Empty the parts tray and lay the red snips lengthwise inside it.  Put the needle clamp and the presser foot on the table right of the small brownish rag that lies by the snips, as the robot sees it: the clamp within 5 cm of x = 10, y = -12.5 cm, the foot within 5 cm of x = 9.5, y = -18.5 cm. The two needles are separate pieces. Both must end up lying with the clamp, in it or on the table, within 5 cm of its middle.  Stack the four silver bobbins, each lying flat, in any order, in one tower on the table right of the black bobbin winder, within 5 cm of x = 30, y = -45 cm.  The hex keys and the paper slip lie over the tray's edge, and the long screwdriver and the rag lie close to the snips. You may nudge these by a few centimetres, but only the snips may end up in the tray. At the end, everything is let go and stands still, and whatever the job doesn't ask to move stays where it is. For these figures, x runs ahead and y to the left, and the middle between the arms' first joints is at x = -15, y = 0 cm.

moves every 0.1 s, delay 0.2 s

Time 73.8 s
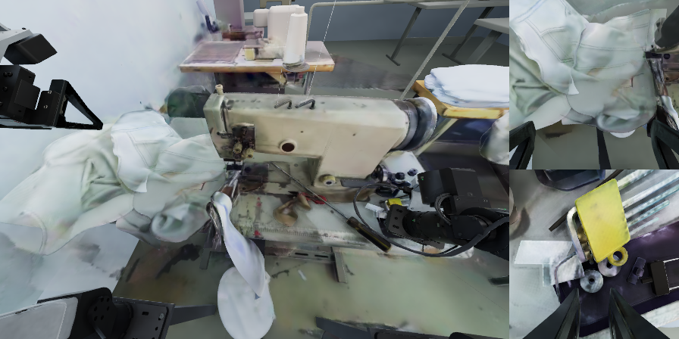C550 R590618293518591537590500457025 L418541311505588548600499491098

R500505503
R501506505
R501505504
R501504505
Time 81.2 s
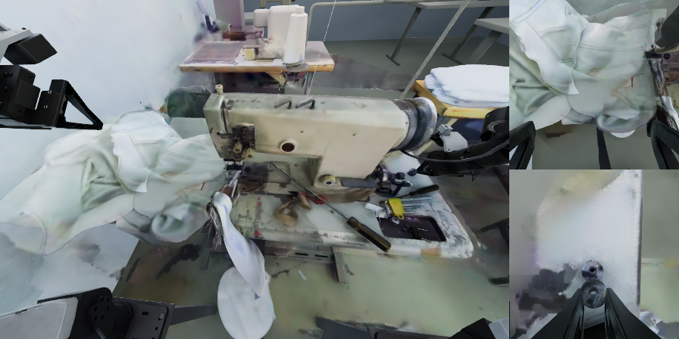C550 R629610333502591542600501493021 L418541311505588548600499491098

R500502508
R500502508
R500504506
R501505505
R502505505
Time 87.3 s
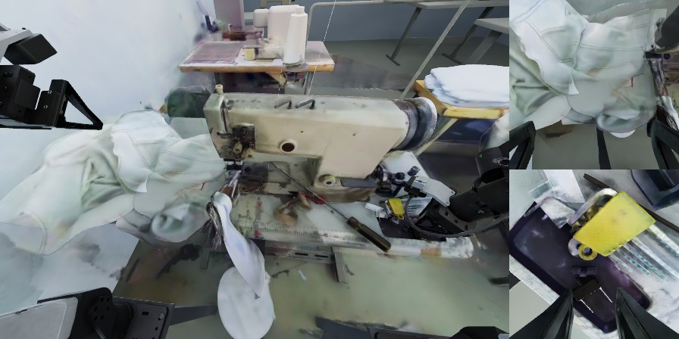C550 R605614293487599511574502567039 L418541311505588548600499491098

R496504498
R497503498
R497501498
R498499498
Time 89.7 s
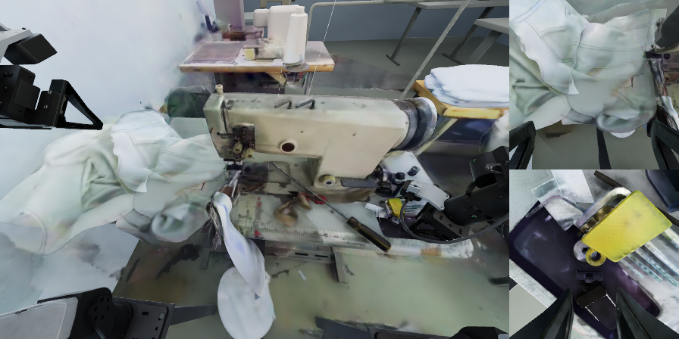C550 R603617291487599511575502566039 L418541311505588548600499491098

R500507508504506500500
R500507507503504500500
R500509506502503501500
R500510505
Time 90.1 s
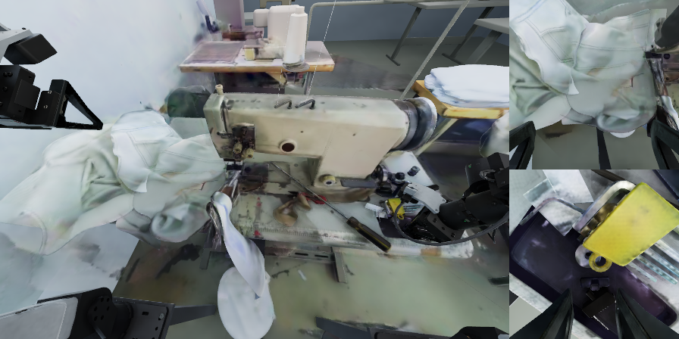C550 R602619291488598514580502561039 L418541311505588548600499491098

R500512504
R499512502
R499510501
R499508501
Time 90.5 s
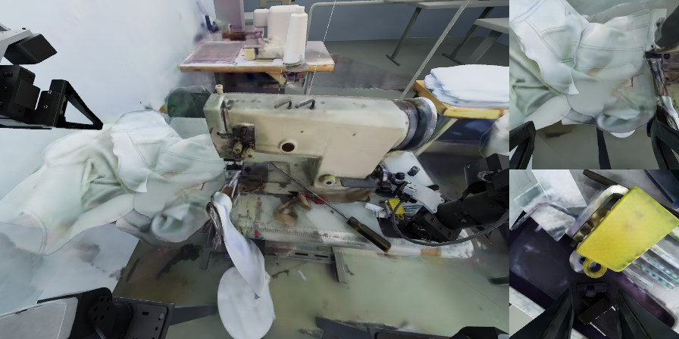C550 R602620292488598515580500560039 L418541311505588548600499491098

R499507501
R499507500
R499507500
R499506500
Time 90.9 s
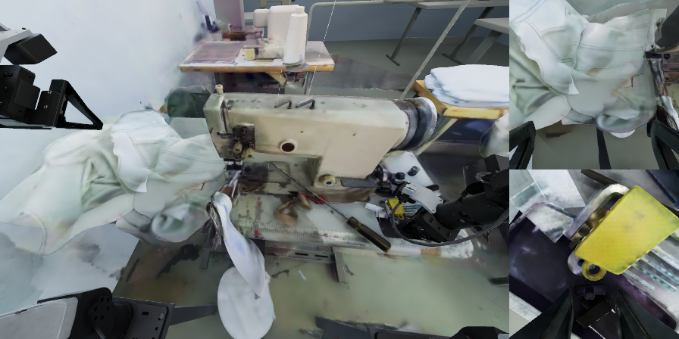C550 R603621292488598516580500560039 L418541311505588548600499491098

R499504500
hold
hold
hold
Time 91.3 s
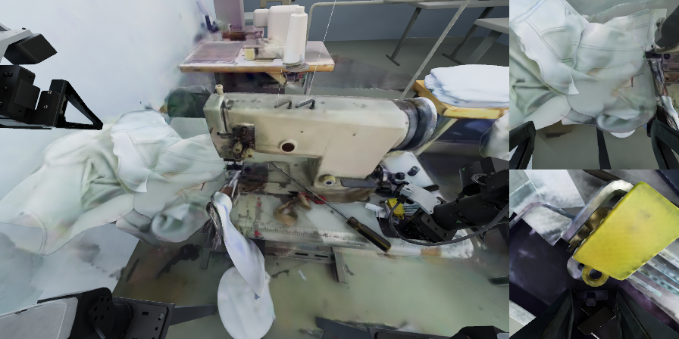C550 R602622292487598515581502559039 L418541311505588548600499491098

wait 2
R500500500500500500495
R500500500500500500495
R500500500500500500492
R500500500500500500492
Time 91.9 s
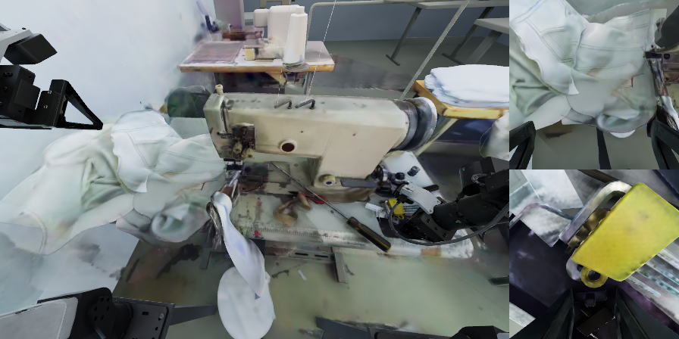C550 R602622293487598515581501559035 L418541311505588548600499491098

R500500500500500500492
R500500500500500500492
R500500500500500500492
R500500500500500500495
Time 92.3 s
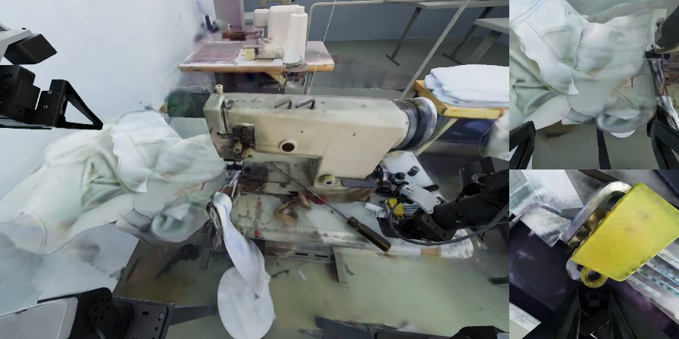C550 R602622293487598515581502559027 L418541311505588548600499491098

R500500500500500500495
R500500500500500500506
hold
hold
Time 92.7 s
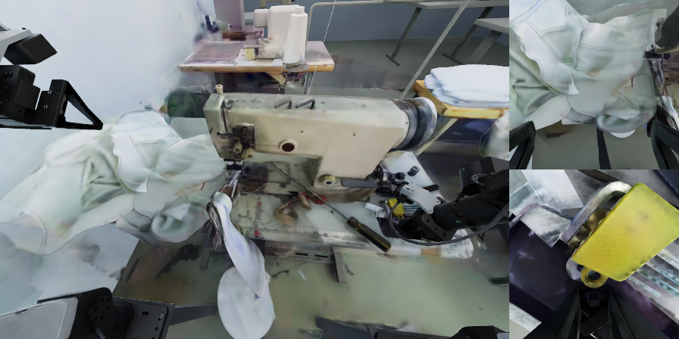C550 R602622293487598515581502559027 L418541311505588548600499491098

hold
R500492500
R500485500
R500476500500503500500
R501467501501505499500
R502459504502513498500
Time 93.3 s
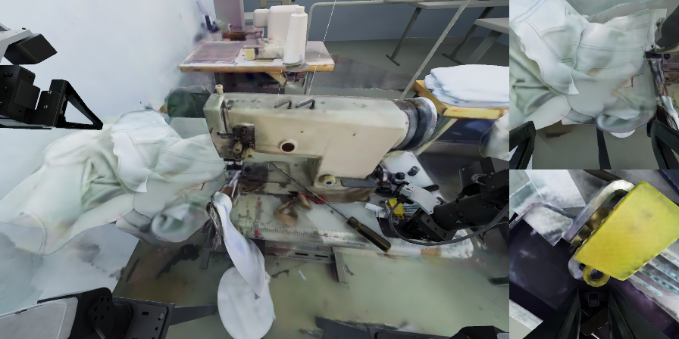C550 R602622291486598514581504558027 L418541311505588548600499491098

R502456505502520498500
R494460503501525499500
R488466501500527499500
R480476499499529498500
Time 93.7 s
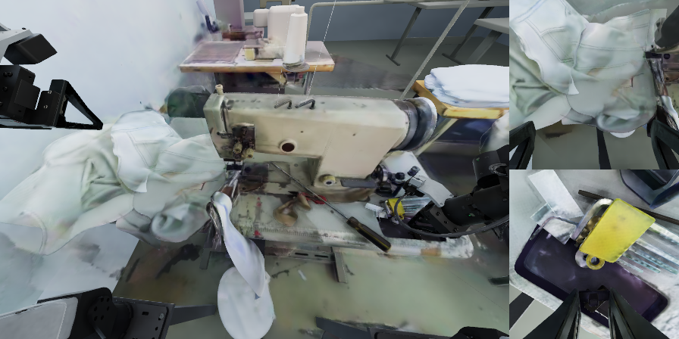C550 R601611293488598518589502546027 L418541311505588548600499491098

R476485500499531498500
R475492499500532498500
R475497497499534498500
R477497499500535497500
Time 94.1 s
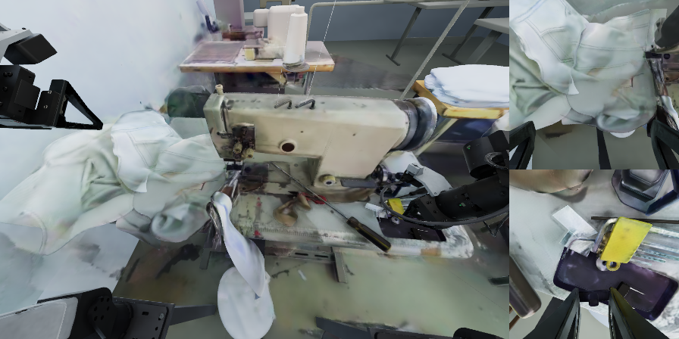C550 R591607293492598518597504524027 L418541311505588548600499491098

R478495503502535496500
R478495504503535496500
R479494505504536496500
R479494506504536496500
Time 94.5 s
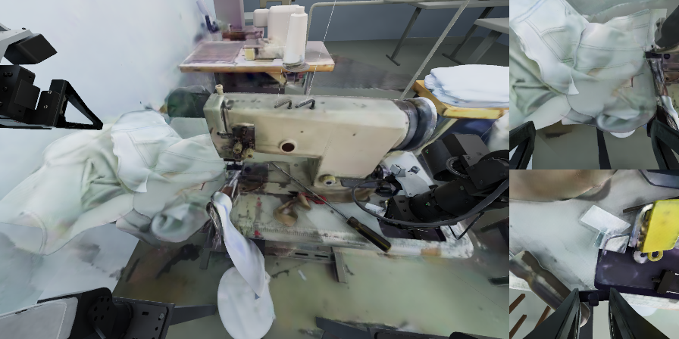C550 R579608291497599515600504497027 L418541311505588548600499491098

R479495506505536496500
R479495506504536496500
R479496507504536496500
R478494509504536496500
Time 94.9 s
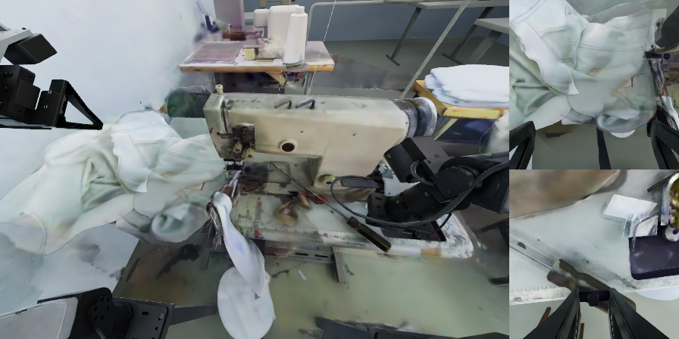C550 R568608291503599515595502469027 L418541311505588548600499491098

R477492511505536496500
R478496511506532496500
R482501510506528496500
R491502509505521496500
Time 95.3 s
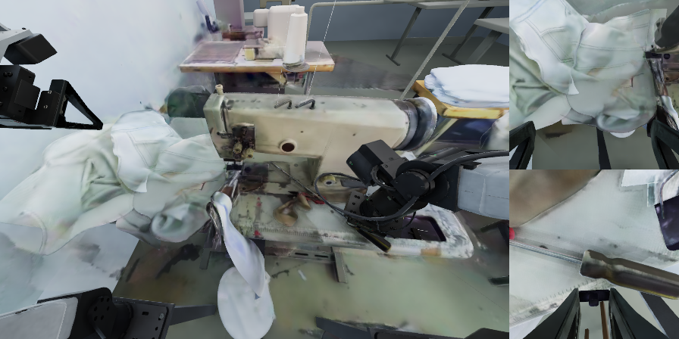C550 R558610291508599512583500444027 L418541311505588548600499491098

R496504511506515496500
R499503514507509496500
R499504515507505497500
R500505513506503497500
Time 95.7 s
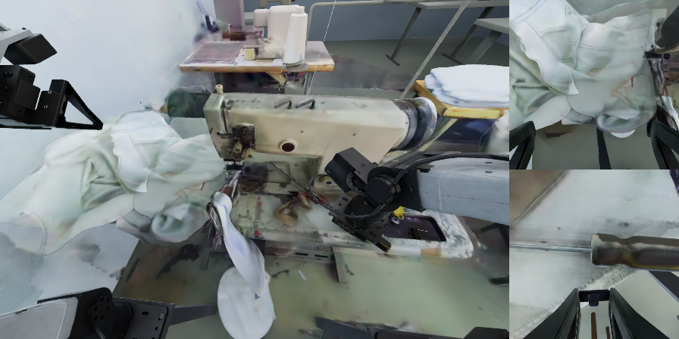C550 R554614290511599509573498431027 L418541311505588548600499491098

R501505511506502496500
R503503509505501496500
R504504507505501496500
R506504507504501496500
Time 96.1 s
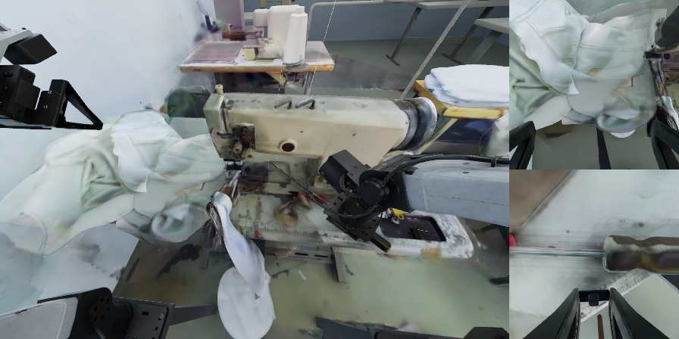C550 R552616291511599511571500430027 L418541311505588548600499491098

R506506506504501496500
R506504507504501496500
R506501507504500496500
R505498507504500496500
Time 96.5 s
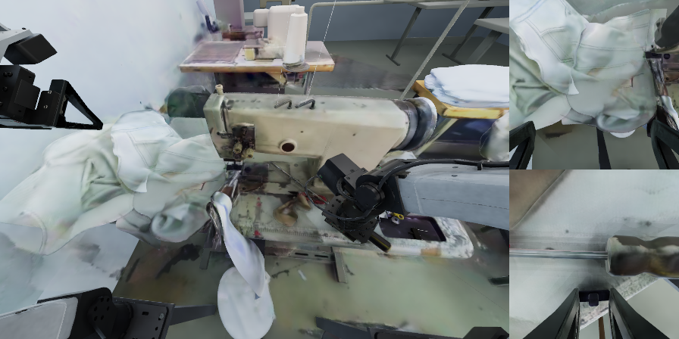C550 R553619291511599511571500429027 L418541311505588548600499491098

R506498507504500496500
R506498506503500495500
R507498505503500495500
R506498504503500496500
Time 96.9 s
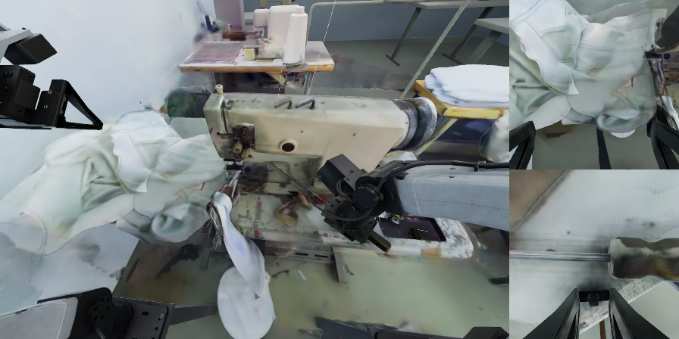C550 R552619292511599512571501429027 L418541311505588548600499491098

R504498504502500497500
R502499502
hold
hold
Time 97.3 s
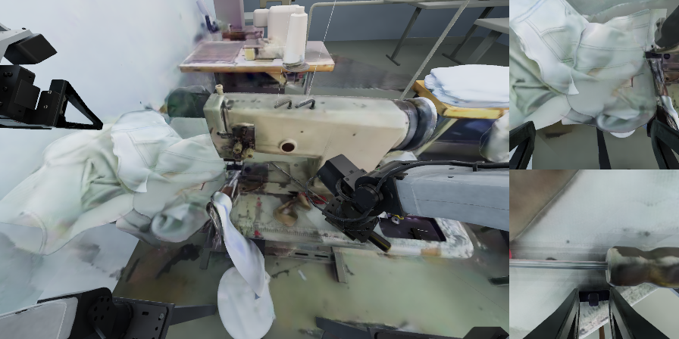C550 R554618293514598514571500429027 L418541311505588548600499491098

hold
hold
R499500500500500501516
R499500500500500501516
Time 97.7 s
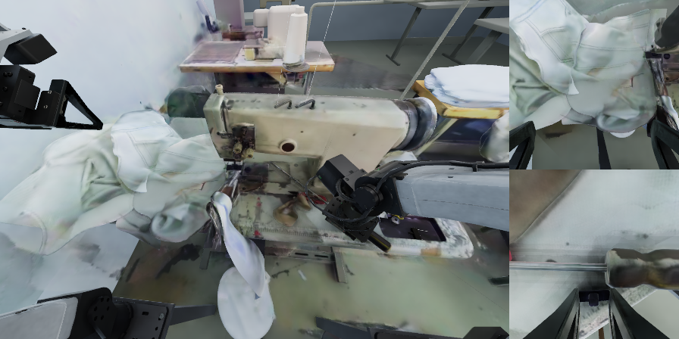C550 R554618293515598514571500429027 L418541311505588548600499491098

R499500500500500501510
hold
hold
hold
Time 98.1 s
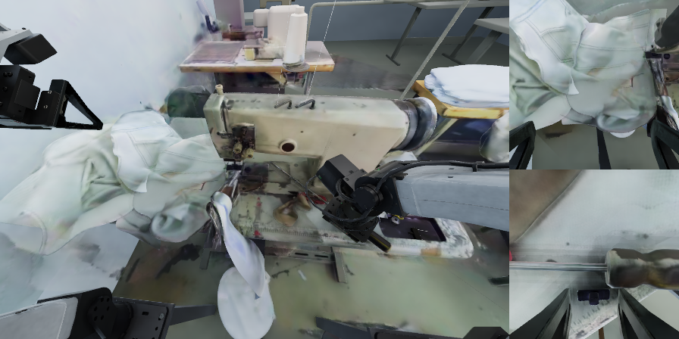C550 R554618293515598515571500429042 L418541311505588548600499491098

R499493500
R499485500
R499478500
R498470502
R500464503503497500500
R504461501505495498500
R520472499507491496500
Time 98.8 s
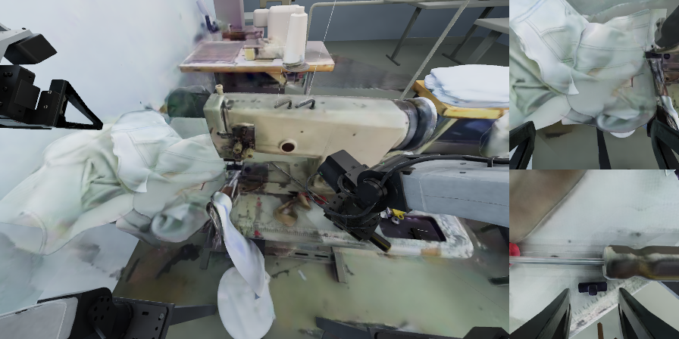C550 R554613294515598515571500429042 L418541311505588548600499491098

R534483500509488493500
R540494499508487492500
R546500501509487491500
R545500506511484491500
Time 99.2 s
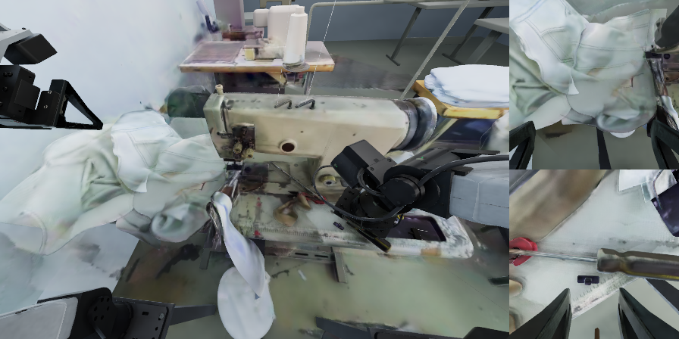C550 R561607292516596522576502436042 L418541311505588548600499491098

R541498509512484492500
R540496511513483492500
R540496513514482492500
R538496512514483493500
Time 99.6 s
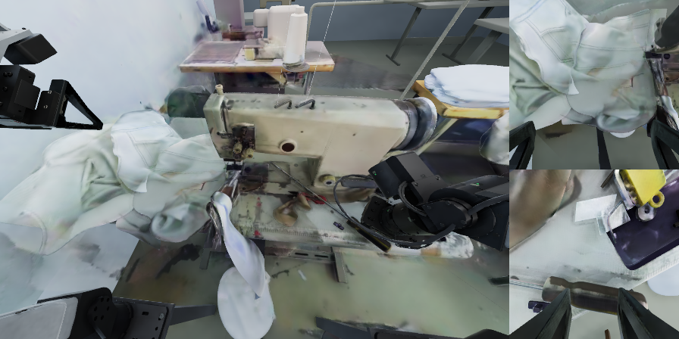C550 R575609290519593531583501445042 L418541311505588548600499491098

R533497513513483493500
R526498515512482494500
R522498516511484495500
R518497515511485496500
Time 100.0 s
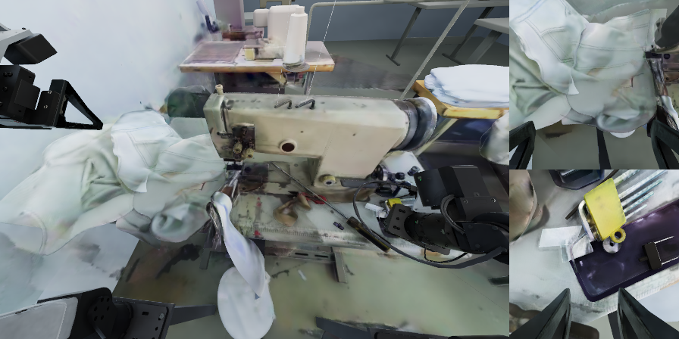C550 R588611290521589540589500454042 L418541311505588548600499491098

R513494516510487497500
R507496515509490498500
R504497515508493499500
R502501513506495499500
